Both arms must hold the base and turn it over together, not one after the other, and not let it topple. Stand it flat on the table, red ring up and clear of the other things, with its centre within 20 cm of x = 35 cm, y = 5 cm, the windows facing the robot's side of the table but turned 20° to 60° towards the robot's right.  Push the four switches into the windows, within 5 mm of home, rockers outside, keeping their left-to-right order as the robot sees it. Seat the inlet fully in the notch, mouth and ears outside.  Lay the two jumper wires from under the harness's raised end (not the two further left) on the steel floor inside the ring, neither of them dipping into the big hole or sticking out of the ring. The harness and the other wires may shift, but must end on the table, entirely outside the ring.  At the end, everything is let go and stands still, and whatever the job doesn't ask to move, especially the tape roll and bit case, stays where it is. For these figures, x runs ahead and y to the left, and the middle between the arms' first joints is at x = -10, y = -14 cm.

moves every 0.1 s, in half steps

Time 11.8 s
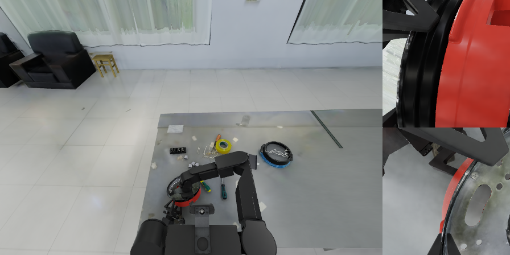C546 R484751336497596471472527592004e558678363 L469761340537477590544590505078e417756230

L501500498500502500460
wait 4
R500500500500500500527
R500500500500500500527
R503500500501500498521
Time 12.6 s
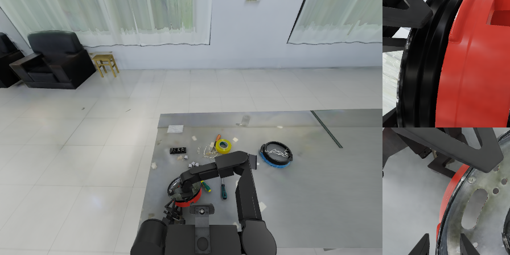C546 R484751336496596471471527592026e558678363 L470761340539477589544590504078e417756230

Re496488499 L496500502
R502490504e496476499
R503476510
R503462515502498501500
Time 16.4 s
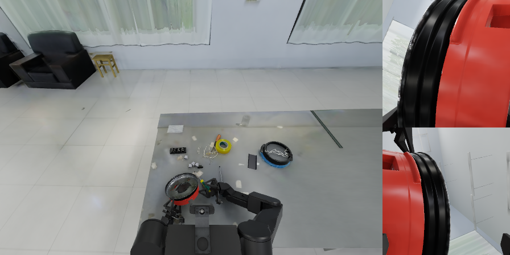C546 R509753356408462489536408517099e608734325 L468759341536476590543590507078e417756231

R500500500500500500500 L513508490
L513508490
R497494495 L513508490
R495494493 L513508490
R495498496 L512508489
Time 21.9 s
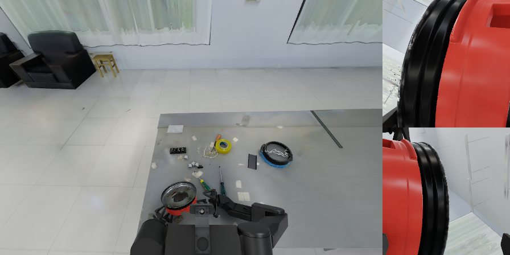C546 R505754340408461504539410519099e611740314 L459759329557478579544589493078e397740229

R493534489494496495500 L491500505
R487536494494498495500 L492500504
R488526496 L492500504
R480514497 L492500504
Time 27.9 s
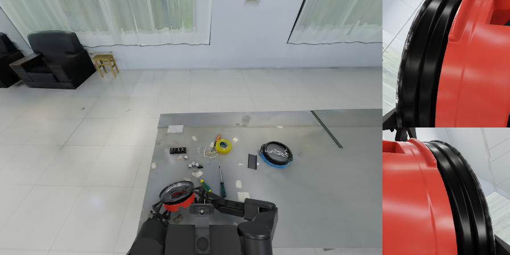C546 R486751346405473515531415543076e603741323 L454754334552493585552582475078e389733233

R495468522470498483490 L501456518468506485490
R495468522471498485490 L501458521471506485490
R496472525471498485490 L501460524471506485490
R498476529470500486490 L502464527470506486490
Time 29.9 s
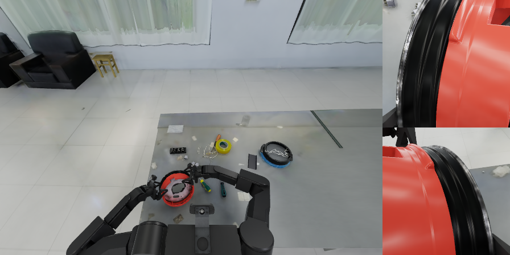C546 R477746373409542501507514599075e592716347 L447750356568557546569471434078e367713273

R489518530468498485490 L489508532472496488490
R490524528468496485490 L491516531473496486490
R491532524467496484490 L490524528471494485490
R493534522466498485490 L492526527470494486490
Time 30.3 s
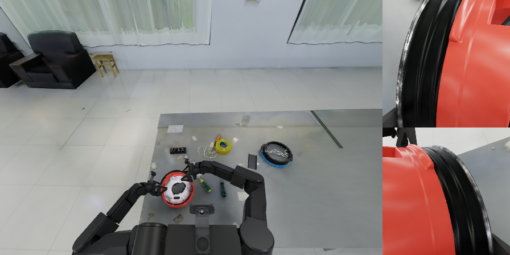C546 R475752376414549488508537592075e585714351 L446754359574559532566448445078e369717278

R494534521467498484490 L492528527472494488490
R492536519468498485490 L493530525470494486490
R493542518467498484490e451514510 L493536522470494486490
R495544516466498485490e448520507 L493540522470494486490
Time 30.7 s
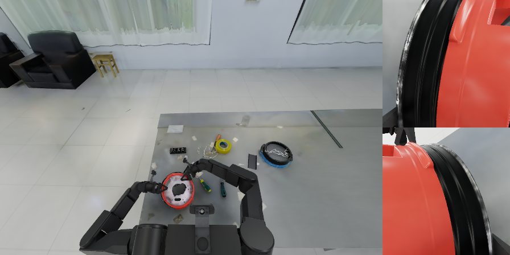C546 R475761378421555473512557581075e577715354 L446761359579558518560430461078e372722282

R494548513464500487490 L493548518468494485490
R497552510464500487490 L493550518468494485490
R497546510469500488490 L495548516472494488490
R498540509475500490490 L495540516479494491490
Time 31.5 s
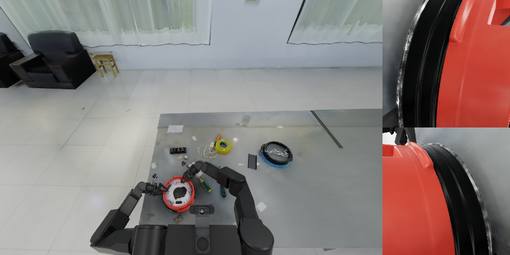C546 R475777377430554453520578560075e563722354 L446775359587549503549414487078e377731286

R498508509491502498490 L496512515494494498490
R498504509494502501490e489514494 L495510516
R498506509e489514494 L495512516498496499490
R498506509 L495514516
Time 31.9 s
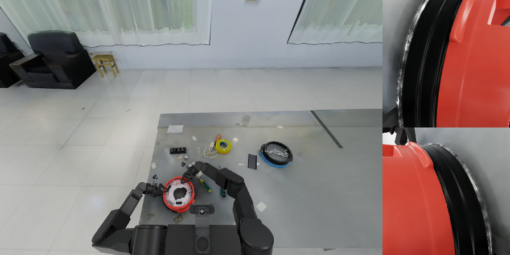C546 R475779377430553452521579557075e561724353 L446778358587548501548413490078e378733287

R500504510 L496510517
R500502510 L496510517
R500506510 L496514517
R501506508 L496512515e503500510
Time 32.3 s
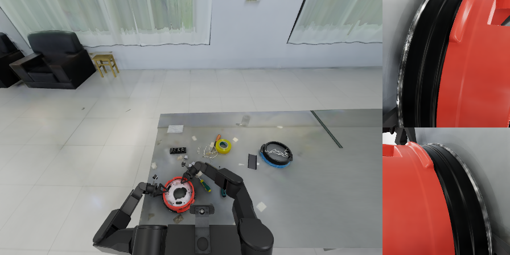C546 R475780377431553451521580557075e560724353 L446778359588548501548413490078e379733287

R499504504 L496510515e501498508
R500502503 L497508513
L496508512
L496508512
L496508512
L496508512
L496508512
L496508512
L496508512
L496508512
L496508512
L496508512
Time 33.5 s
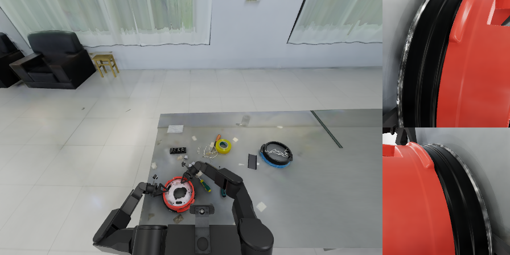C546 R475780378431553451521580557075e559724353 L446778359588548502548413490078e379733288

R500498503499502502525 L496502512502496504523
R500494503499502502526 L496498512502496504523
R500490503499502502523 L497490510502498501521
R504494508498504499506 L495492509500496500506
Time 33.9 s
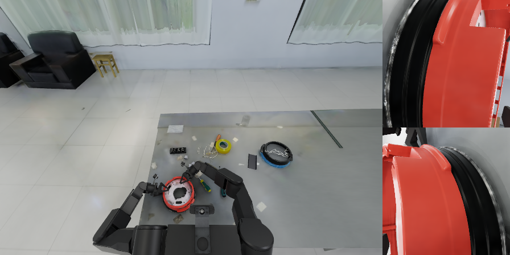C546 R474778377430552451519580557098e560724353 L447777360588548502548413489097e378733288

R510498513 L489496507
R516498518 L483498505
R524498527 L472498500
R531500535498506496500 L460498499
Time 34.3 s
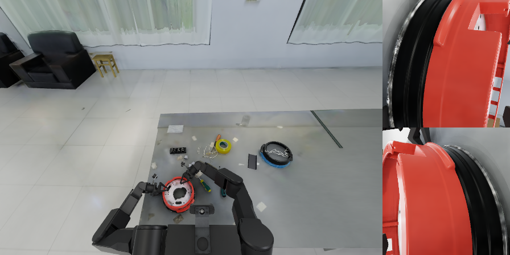C546 R474778376431551449517580557100e560724353 L445777360588548503548413489099e378732287

R541488545498508496500 L451486497
R546474552499508494500 L450474496
R551460546505514497460 L469472516509506507460
R554450535510520497460 L494478536521514512460
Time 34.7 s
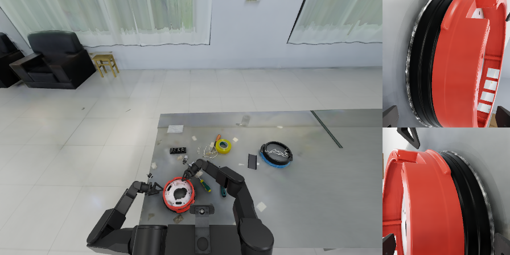C546 R477775380430551451520581555086e561722354 L438773359587549502549414488086e375727286

R580430502517522495460 L514470575537526514462
R585412483522524495477 L529464595544536515483e531506599
R590398462527522496493e666460453 L534462609547534515500e535498613
R583402451527524496500e650464441 L524468604546536519500
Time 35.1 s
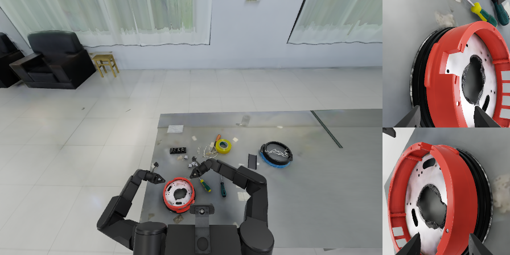C546 R492760378424560476536570561042e592715348 L442766377579561498550433445047e381727304

R570420425527528501500 L528476599545536518500
R571450405529532495500 L536480603545534518500e549476608
R558470411521524496500 L538482597545534518500e550462607
R539474429515512497500 L530488593545534521500
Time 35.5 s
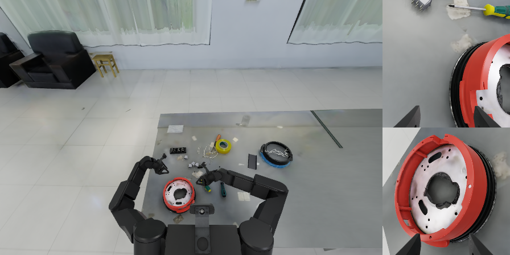C546 R503752365422563500549560563042e612711336 L448763392570572500539461417047e389724322

R522488472510508497500 L540496588543534517500
R518496494e515504484 L548506584542534515500
R523508516499508494500 L553506584541534512500
R522504520498508496500 L556500583544534509500e584490567
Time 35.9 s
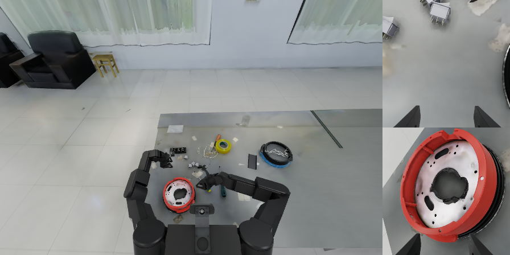C546 R502750359422562503549558565042e614712334 L455767410556582508512501401047e405722340

R521500519500506497500 L567498579543534507500e559462560
R521502522501508496500 L565500575547540512500
R518502519501506496500 L566502571552544518500
R510500510 L573508559547546522500
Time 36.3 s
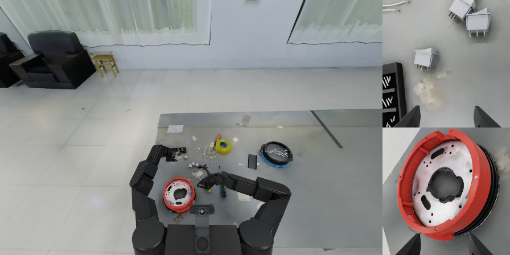C546 R504750360423563504551558564042e614712333 L465770426553582522486534407047e414713350

R507500508 L557528538529532515500
R505500507 L536546526514518511500
R503500505 L509540520508506506500
R502500504 L497530513
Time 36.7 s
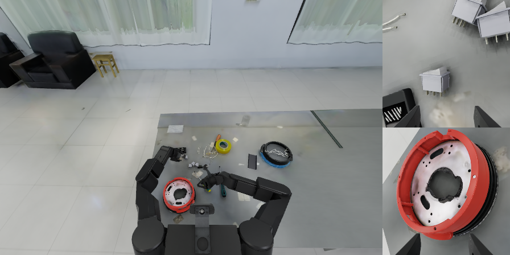C546 R505750360423563505551557564042e615712333 L472777430551583525473543414047e422710354

R502500504 L500510510
L505504504
R502502504 L507496503
L507494503
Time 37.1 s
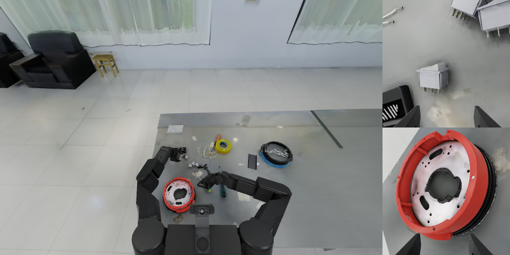C546 R505750360423564505551557564042e615712333 L471778430550583525473542413047e423710354

L507494503
L507494503
L507496503
L505494504
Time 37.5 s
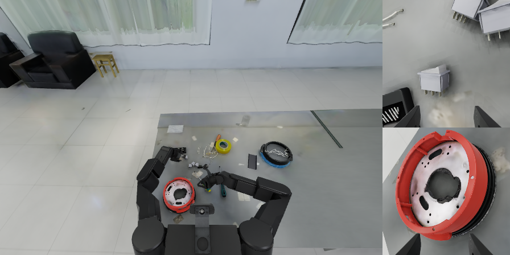C546 R505750361423564505551557564042e615712333 L472778431550583525473543414047e423710355

L500496503
hold
hold
hold
L505502504
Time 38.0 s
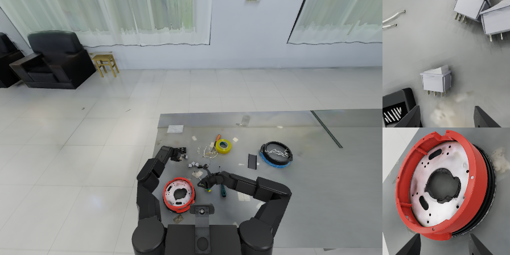C546 R505750361423564505551557564042e615712333 L472778431550583525472543414047e424710355

L511504506504500498500
L523514513507500498500
L532526515507502495500
L530534511504502495500
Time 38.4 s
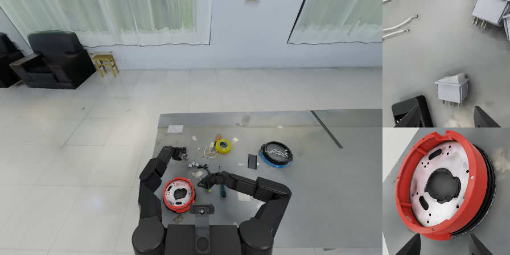C546 R505750361423564505551557564042e615712333 L475778435552580530473549417047e427710356

L519538505
L502534501
L497530500
L497522498
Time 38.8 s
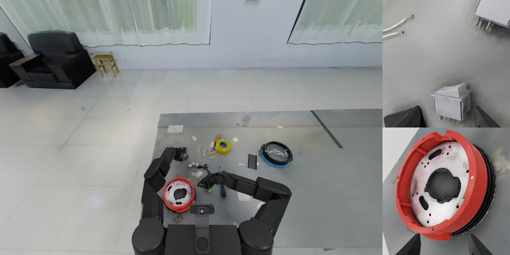C546 R505750361423564505551557564042e615712333 L478783436553580530473549417047e433711357

L498520496e506510499
L502514497
L508510496
L508510493
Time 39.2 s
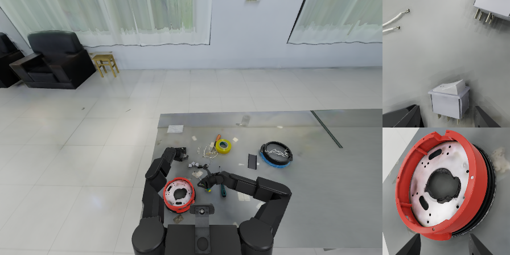C546 R505750361423564505551557564042e615712333 L477784437551580530472549417047e435711358

L505510494
L505510494
L502510494
L502508494500500500460
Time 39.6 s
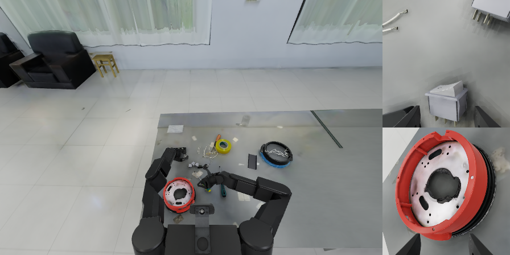C546 R505750361423564505551557564042e615712333 L477785436552580530473549417040e435712357

L502504497501500498460
L502502497501500498467
L496502499500500500472
L497502498500500500472
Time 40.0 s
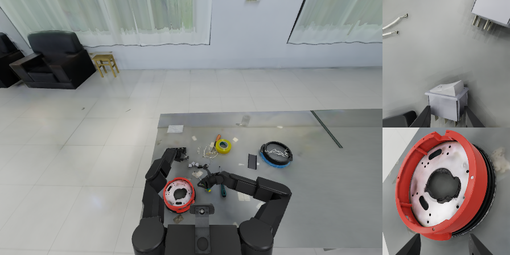C546 R505750361423564505551557564042e615712333 L478785436553579530473550418029e435712357

L494502501500500503472
L497500500
L497500500
L497492500
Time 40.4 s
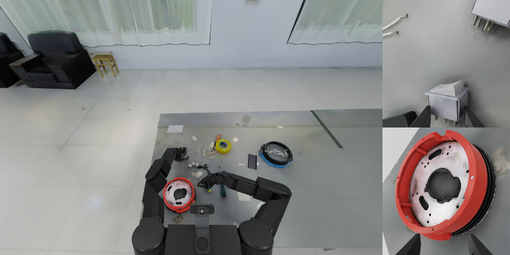C546 R505750361423564505551557564042e615712333 L479785436552580530472549418029e434712357

L494484501
L489462504
L485442509
L489442514
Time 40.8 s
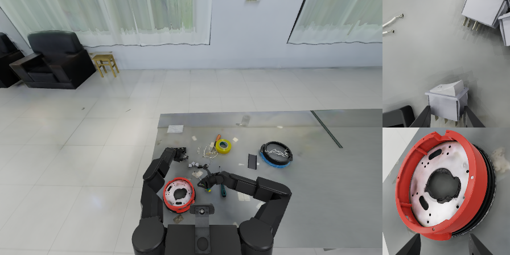C546 R505750361423564505551557564042e615712333 L477783434551581528472546416029e431712356

L498444519508500496490
L503458515505500497490
L498472512
L494480513
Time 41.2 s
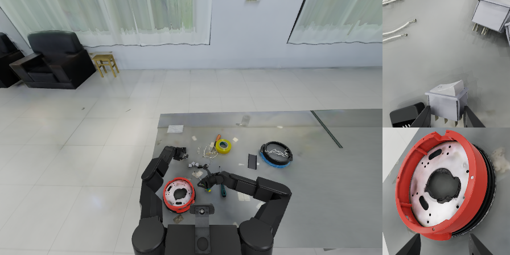C546 R505750361423564505551557564042e615712333 L477779435552580528472548417029e429711356

L494480513
L496480512
L496480512
L497484510
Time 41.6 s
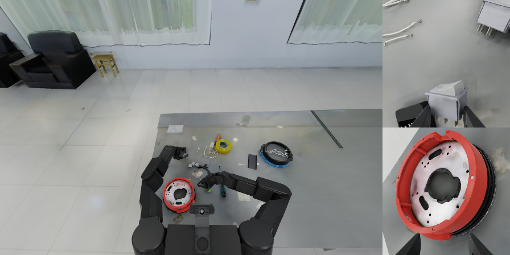C546 R505750361423564505551557564042e615712333 L477777436552580529472549417028e429710357

L495492506
L496498502
L494500501
hold
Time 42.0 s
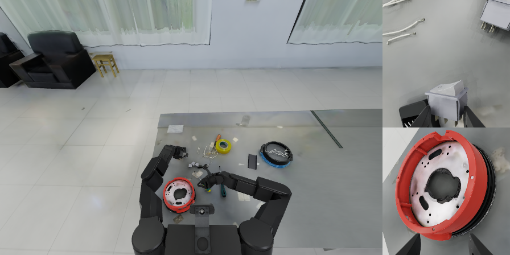C546 R505750361423564505551557564042e615712333 L477777436552580530472549417028e429710357

hold
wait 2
R500498500 L505490481508500496490
R502496501500502503500 L510480462513502493490
R502496501 L523468416525510484490
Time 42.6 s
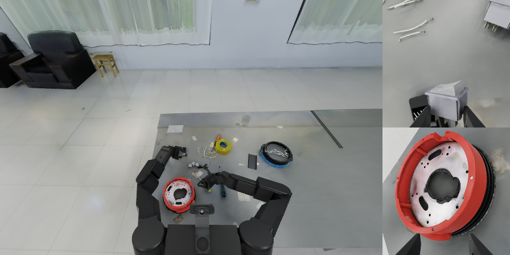C546 R505750361423563506552557564042e615712333 L475773434553576537476556421028e420714351

L541462387532510482490
R498498496 L555446367540514478490
R498498496 L558430360547516476490
R497498495 L555430352548516475490
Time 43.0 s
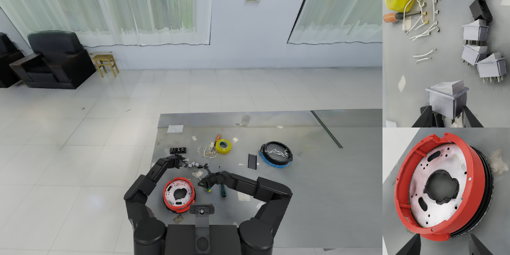C546 R506750362423563506552557564042e615712333 L480764415562557553481577439016e403729332

R498498496 L551442346546514475474
R498498496 L548460347542514480494
R498500496 L547464358541512481500
R500500500 L500500500500500500500
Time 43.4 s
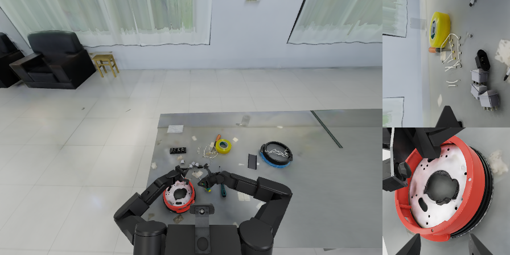C546 R505750362423563506552557564042e615712333 L487758390572535560488591460000e393739313

L500500500500500500500
L492466529521492496500
L525496459501508493500
L517526470493506499500
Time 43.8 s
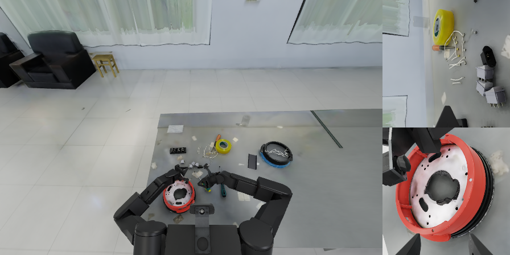C546 R505749362422563506551557564042e615712333 L486754394571531564490593465000e393738314

L507508491
L506506492
L506506492
L503506500490490497540
L498508506482480493540
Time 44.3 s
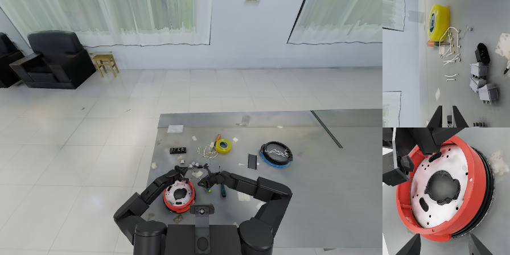C546 R505749362422563506551557564042e615712333 L484757394567535566492591460019e394739313

L498502516474466487540
L504494521465456483521
L507492523464456481508
L504490527467456481500
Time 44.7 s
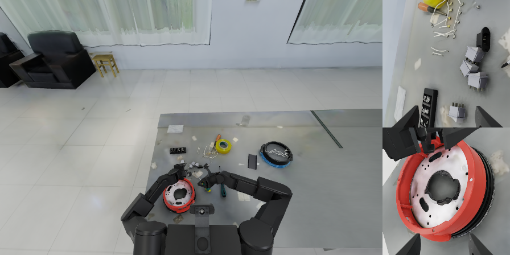C546 R505749362422563506551557564042e615712333 L482757399547547574517578439049e402747313

L496498530464452481500
L498508529461452482500
L498516529463452483500
L499516530461452482500
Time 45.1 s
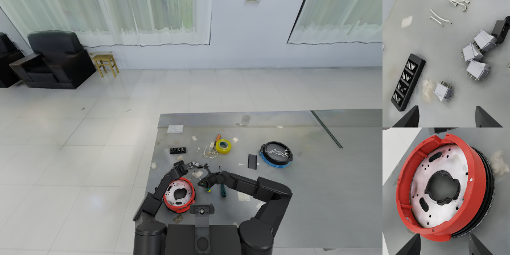C546 R505749362422563506551557564042e615712333 L479759403526565572548556432049e416754316

L499518530461452482500
L497514536464452481500
L500516536464452481500
L499524533461452482500
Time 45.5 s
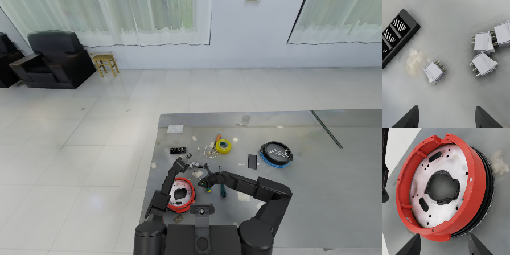C546 R505749362422563506551557564042e615712333 L476764408509581558576532444049e430757321

L502530532461452482500
L499532533461452482500
L498534532460452483500
L498534532458452485500
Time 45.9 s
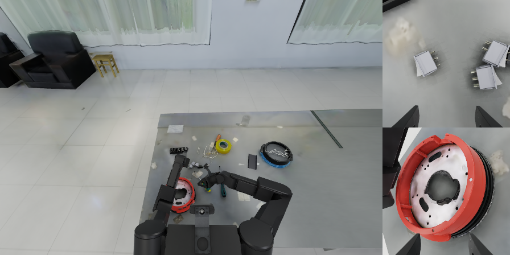C546 R505749362422563506551557564042e615712333 L477770413507592538594506467049e440755328

L488526528468466498500
L453520529480474512500
L488518508487486497500
L498514499493498505500
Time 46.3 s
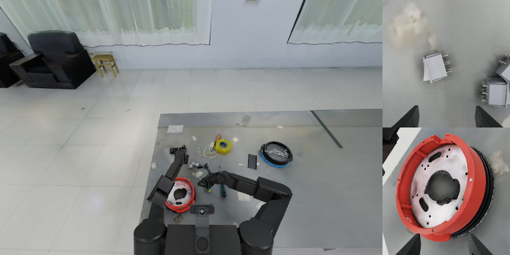C546 R505749362422563506551557564042e615712333 L474774417504597523599499486049e432741340

hold
L500496503
L499494504
L499494504
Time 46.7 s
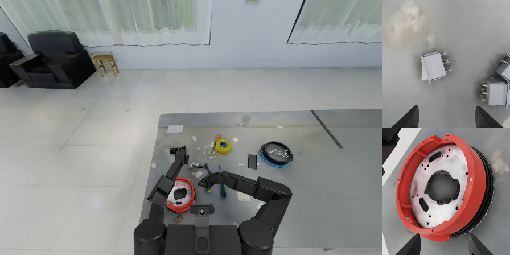C546 R505749362422563506551557564042e615712333 L475775417503597522599500486049e432741340

L499494504
hold
hold
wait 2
L499502502500514500500
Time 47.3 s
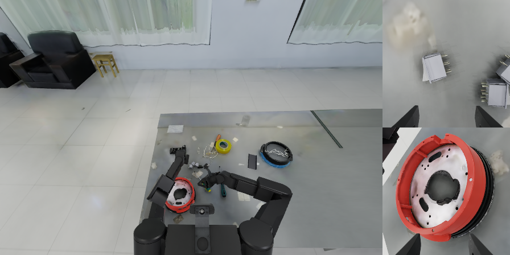C546 R505749362422563506551557564042e615712333 L475774417504598522599500483049e432740341

L500500503500528503500
L490498510502542507500
L490496513502556507500e456450523
L485498516503558510500e456438529
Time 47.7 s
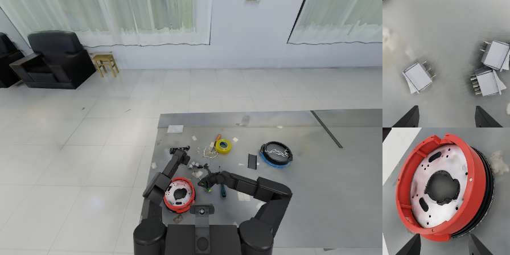C546 R505749362422563506551557564042e615712333 L477774417510598520586501449049e427735343

L475500518503560515500
L486508514500560510500
L490514513500558510500
L486518512498556512500
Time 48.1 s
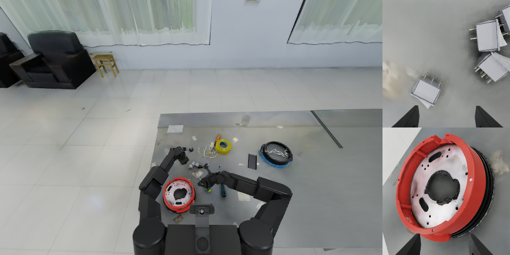C546 R505749362422563506551557564042e615712333 L476775419512598516552508415049e424723349

L484518513498556512500e516434538
L488522516498552509500e528436538
L489526514498548512500
L503540510498526506500
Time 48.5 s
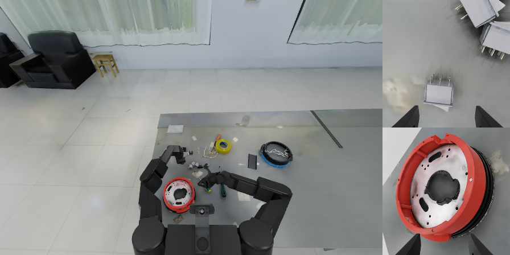C546 R505749362422563506551557564042e615712333 L472779422513598512518510402049e428712355

L516548502498510503500
L517548498498504503500
L514544498
L514530498
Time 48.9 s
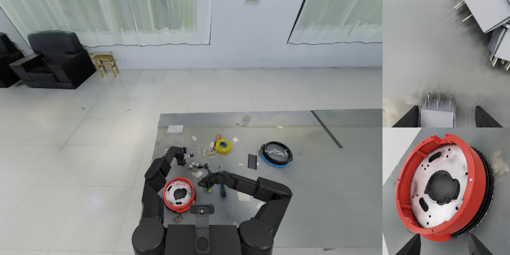C546 R505749362422563506551557564042e615712333 L473787423512599511516509402049e434711358

L514520498
L513508500
L511508499
L512508497500502500460
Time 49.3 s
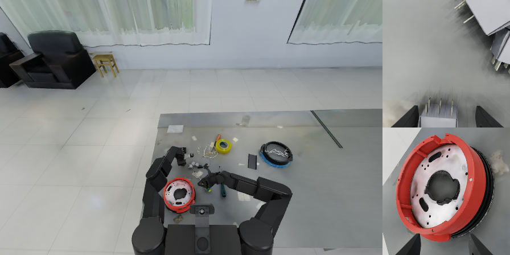C546 R505749362422563506551557564042e615712333 L473788423512599511516509402043e436711358

L512508497500502500460
L512506494499502502463
L512506494499504502471
L514504496498504499471
